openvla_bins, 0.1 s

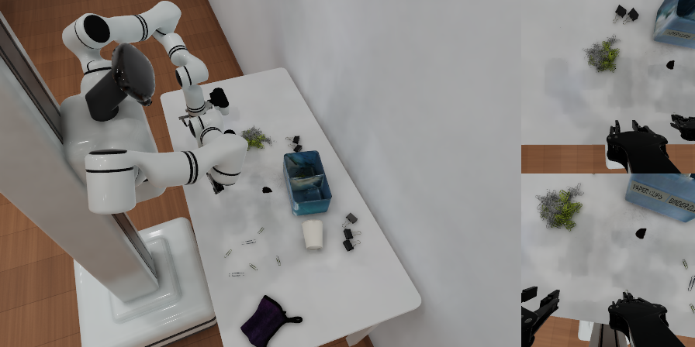R -153 58 1234, 0 58 82, 53 69 -49, 5. L -203 -94 1285, 0 58 82, 34 77 -54, 35. Camera 1088, 0 -58 -82

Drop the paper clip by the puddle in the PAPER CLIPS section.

129 128 128 129 128 128 0 128 128 128 128 128 128 138
